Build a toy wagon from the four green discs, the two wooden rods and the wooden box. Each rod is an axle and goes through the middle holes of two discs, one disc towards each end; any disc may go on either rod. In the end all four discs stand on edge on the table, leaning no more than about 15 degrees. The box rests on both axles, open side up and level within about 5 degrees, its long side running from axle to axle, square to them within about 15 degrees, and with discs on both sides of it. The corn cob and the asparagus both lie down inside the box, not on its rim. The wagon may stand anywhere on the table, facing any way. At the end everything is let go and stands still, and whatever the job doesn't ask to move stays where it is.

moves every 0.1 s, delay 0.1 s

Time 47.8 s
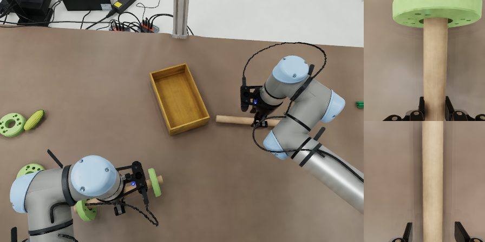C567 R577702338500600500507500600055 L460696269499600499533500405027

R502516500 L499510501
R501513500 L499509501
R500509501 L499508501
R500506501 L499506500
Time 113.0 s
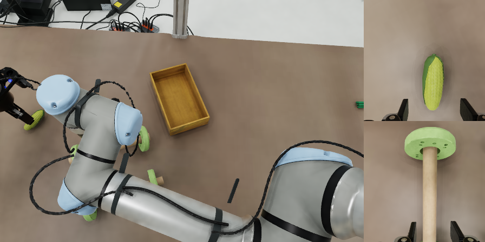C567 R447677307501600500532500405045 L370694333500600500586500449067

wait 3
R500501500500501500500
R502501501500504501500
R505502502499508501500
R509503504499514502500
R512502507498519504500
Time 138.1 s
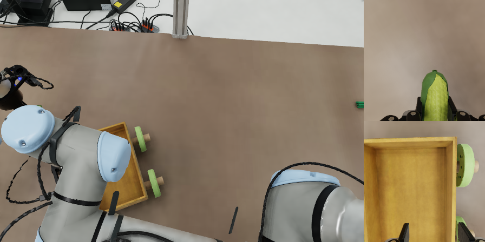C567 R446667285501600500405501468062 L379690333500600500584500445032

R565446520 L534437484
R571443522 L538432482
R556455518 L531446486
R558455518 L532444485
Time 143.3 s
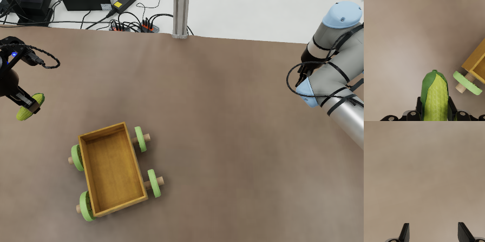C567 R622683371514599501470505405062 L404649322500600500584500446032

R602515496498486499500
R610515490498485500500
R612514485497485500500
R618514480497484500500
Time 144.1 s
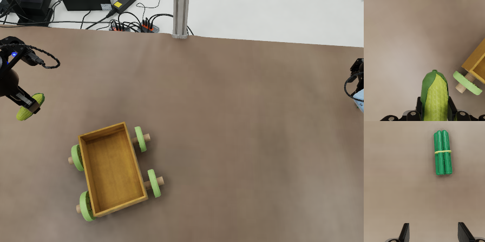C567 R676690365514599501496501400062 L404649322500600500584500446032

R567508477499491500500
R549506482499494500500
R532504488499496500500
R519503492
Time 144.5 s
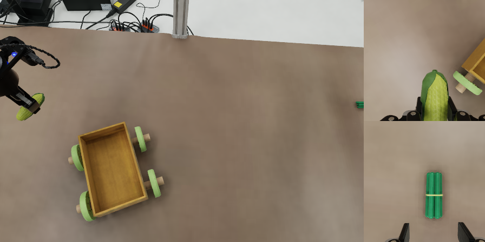C567 R692692360514599501504500400062 L404649322500600500584500446032

R511502495
R506501497
R504501498
R503501499
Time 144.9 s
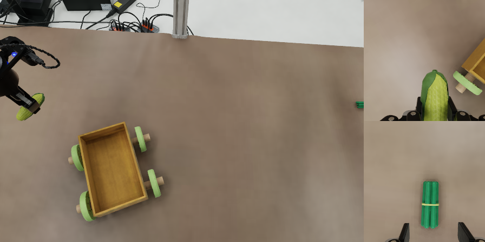C567 R695692358514599501505500400062 L404649322500600500584500446032

R502501499
hold
hold
hold
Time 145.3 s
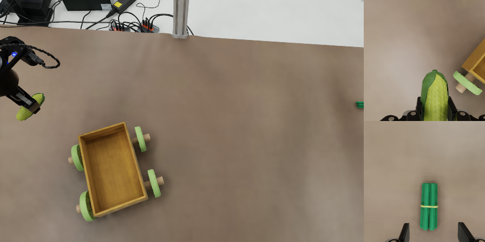C567 R696693358514599500505500400062 L404649322500600500584500446032

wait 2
L509507498
L534525491500498501490
L569550479500495502490
L604573462500492502490
L592564465500493501490
L607571451500492500490
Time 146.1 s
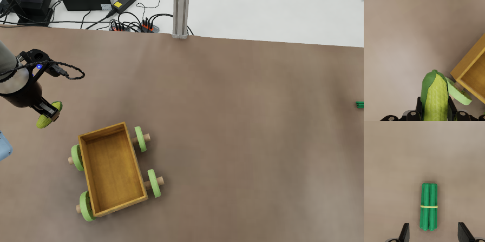C567 R696693358514599500505500400062 L417658318499600500586501448032

L579551461500494499490
L583552453500493499490
L571543457500494499490
L553532467500496499490
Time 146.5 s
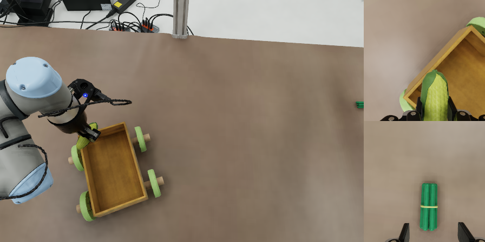C567 R696693358514599500505500400062 L439672307499600500588501453032

L535521477
L519512487
L509507493
L504504497
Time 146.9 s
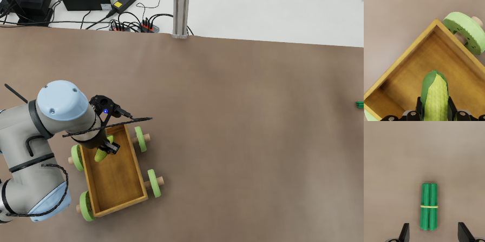C567 R696693358514599500505500400062 L449678301500600500590500456032

L502503498
L501502499
hold
hold
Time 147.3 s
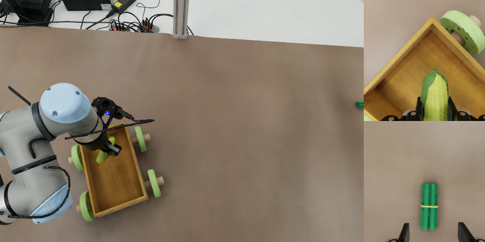C567 R696693358514599500505500400062 L450679300500600500590500456032

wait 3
R503504501 L499503501
R506508502500501500500 L499506501
R508513502 L499510501
R510517501500503500500 L499512500
R510519501500503500500 L499514500
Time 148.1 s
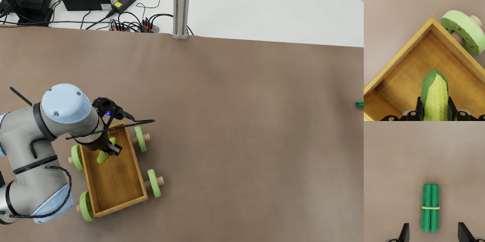C567 R697694359514599501505500400062 L450680300500600500590500456032

R510520501500503500500 L499515499
R509520501500503500500 L499515499
R508521500500503500500 L499515499
R507521500 L499515499
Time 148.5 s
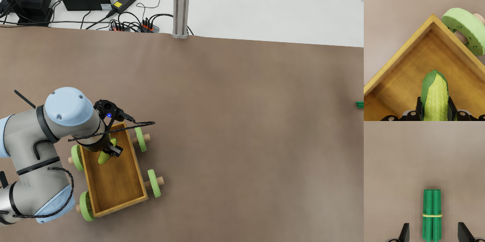C567 R699698359514599500502500400062 L450683300500600500590500456032

R506521500 L499515500
R505520499 L499515500
R505519499 L499515500
R504516499 L499513500
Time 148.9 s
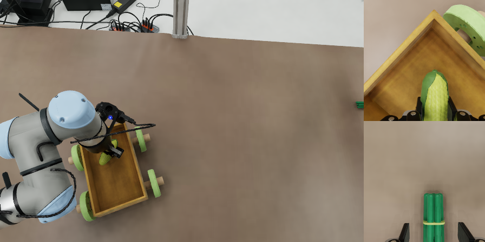C567 R700703359514599500501500400062 L450686300500600500590500456032

R503513499 L499512499
R503509499 L499509499
R502507499 L499507499
R502504499500501500460 L499504499
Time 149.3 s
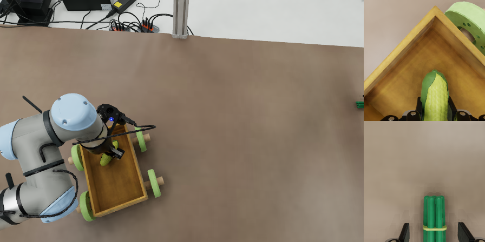C567 R700706359514599500501500400062 L450689300500600500590500456032

R502503499500501500460 L499503500
R502502499500500500460 L499502500499500500518
R502502499 L499501500499500500518
R501501499500500500460 L499501499499500500518
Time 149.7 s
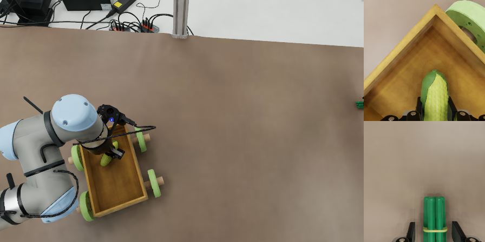C567 R701706359514599500501500400041 L450690300500600500590500456032

R501500499500500500468 L500500500500500500518
R501498498500500500473 L500499501500499500518
R501497498500500500473
R500491498500500500473 L500491501
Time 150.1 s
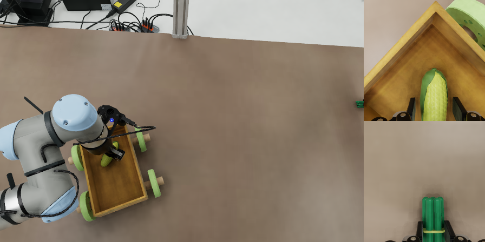C567 R701707359514599500501500400029 L449690300500600500590500456050

R498485499 L500483501
R483469494 L493462500500500500537
R468455489 L488443498501500500537
R452445483 L468436496500501500537
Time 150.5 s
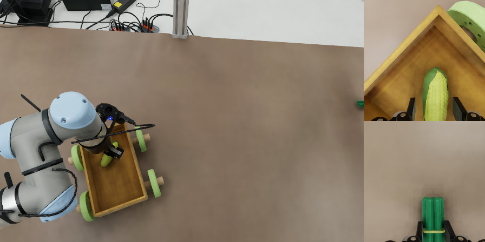C567 R699704359514599500501500400029 L449686300500600500590500457050

R441440478 L450436493500501500537
R451452481 L455452493500500500530
R447453479 L445455492500500500515
R443453477 L439455491
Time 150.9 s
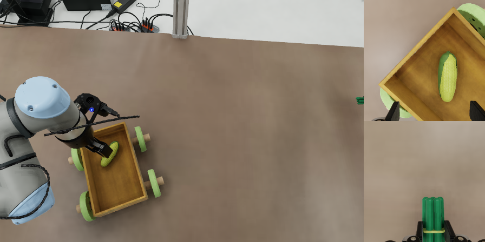C567 R687691355514599500501500400029 L440672299499600500590500456087

R437450475 L431452490
R431446473 L424448489
R446458478 L441459491
R444457478 L439458491
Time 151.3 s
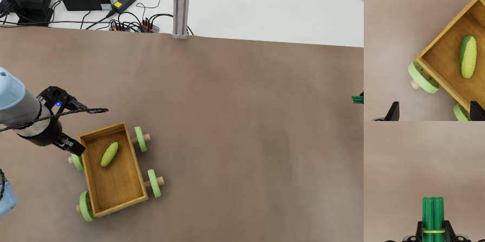C567 R673680350514599500501500400029 L424661298499600500590500457087

R442456477 L437457491
R436452475 L430453490
R430448473 L424449489
R446459478 L440460491
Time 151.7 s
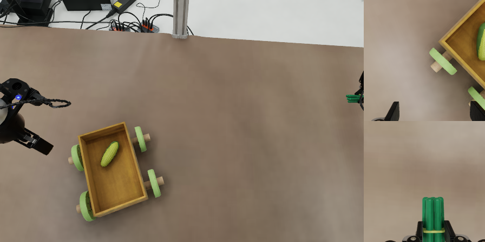C567 R659669345514599500501500400029 L409651296499600500590500457087

R444458478 L439459491
R442456477 L437457490
R436452475 L430453490
R429448474 L424449489
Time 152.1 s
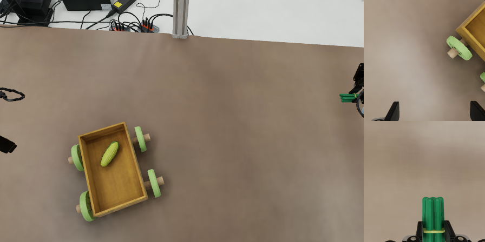C567 R645659340514599500501500400029 L393641294499600500590500457087

R444458479 L441460491
R454466483 L452468492
R465473486 L464475493
R476482491 L476483495
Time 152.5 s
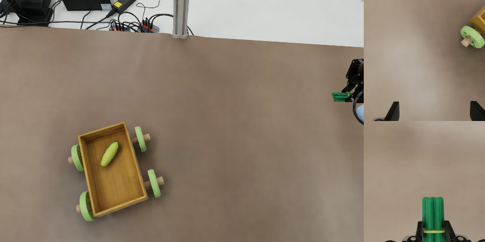C567 R631649335514599500501500400029 L377631292499600500590500457087

R484488494 L485489497
R491492496 L492493498
R495495498 L496496499
R497497499 L498498499
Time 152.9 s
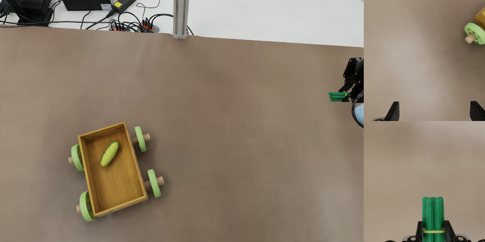C567 R626646334514599500501500400029 L373628292500600500590500457087

R498498499
hold
hold
hold
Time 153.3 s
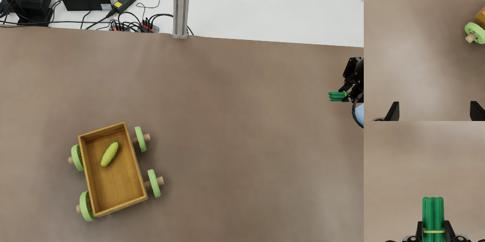C567 R626645333514599500501500400029 L372627292500600500590500456087

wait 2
R500501501
R494503502500502500490
R486506504500504500490
R474510506500506500490
R462515508500509499490
R450519509500511499490
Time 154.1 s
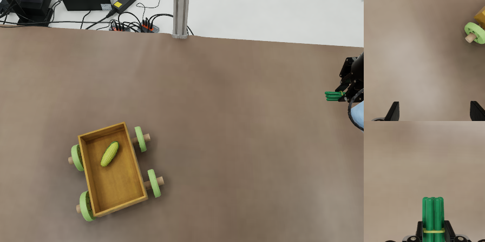C567 R622646334514599500498500400029 L372627292500600500590500456087

R437523509500514499490
R426527507500516500490
R414529505500519500490
R404532502501521500490
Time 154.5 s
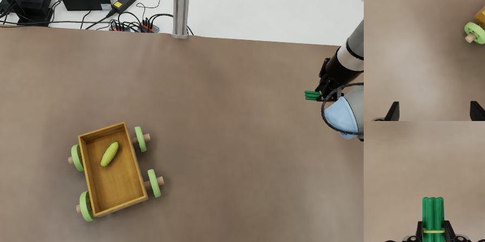C567 R608651336514599499488501401029 L372627291500600500590500456087

R393533498501522500490
R385534493501524500490
R376535486501525500490
R403527487501519500490
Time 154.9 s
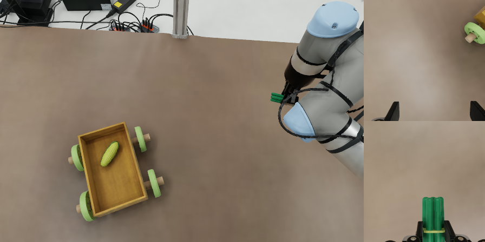C567 R584659336514599497470502405029 L372627291500600500590500456087

R399526481501520500490
R393525475501521500490
R381526467500524500490
R403520472500519500490
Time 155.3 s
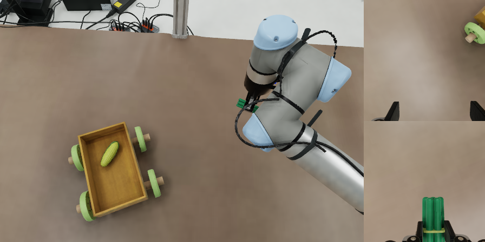C567 R558666333513599496454502411029 L372627292500600500590500456087

R397519465500520500490
R393518458500521500490
R382517448500524501490
R406513457500519501490
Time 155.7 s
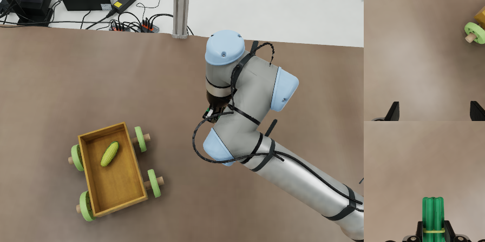C567 R533670325512599494439502421029 L372627292500600500590500456087

R402510450500520501490
R400508445500521501490
R394505437500522500490
R390503431499524500490
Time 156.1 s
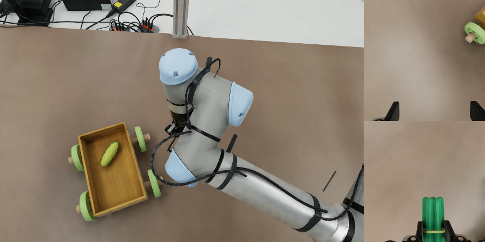C567 R508673313510599492426502433029 L372627292500600500590500456087

R416501445499518500490
R420499444499518500490
R424497443499517500490
R424495441499518500490
